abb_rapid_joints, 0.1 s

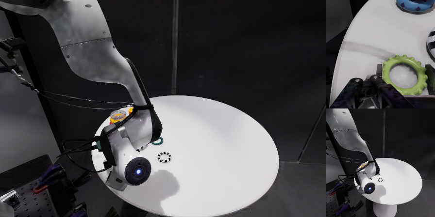R joints -4 37 -13 -137 87 116 7, 416 41 13, 21 80 -56, 97 -25 1, 65. Camera 195 -488 541, 59 65 -48, 74 -68 -1
MoveAbsJ [-4.0,37.0,-13.4,-137.1,86.7,116.0,7.4], vmax, fine, tool0;
g_MoveTo 64.8;

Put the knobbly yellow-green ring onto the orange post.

MoveAbsJ [-2.8,25.3,-16.2,-141.3,77.6,115.2,14.9], vmax, fine, tool0;
g_MoveTo 51.0;
